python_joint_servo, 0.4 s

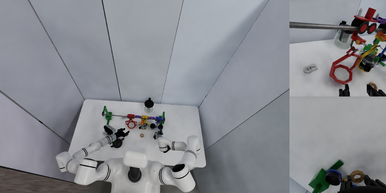R joints 45 93 -164 -93 11 58 -119, 383 -154 58, 55 5 -83, -57 75 -33, 32. L joints -9 -86 139 87 85 4 -141, 373 121 104, 60 -57 -56, -54 -80 24, 39. Camera -103 -35 1409, 54 1 -84, 6 -100 3
right.servo_j([0.785, 1.620, -2.863, -1.622, 0.187, 1.020, -2.081])
right.gripper.move(0.032)
left.servo_j([-0.151, -1.506, 2.422, 1.525, 1.489, 0.071, -2.461])
left.gripper.move(0.039)

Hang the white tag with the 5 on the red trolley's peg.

right.servo_j([0.714, 1.637, -2.881, -1.662, 0.015, 1.065, -2.244])
right.gripper.move(0.000)
left.servo_j([-0.027, -1.480, 2.559, 1.693, 0.815, -0.332, -1.720])
left.gripper.move(0.040)
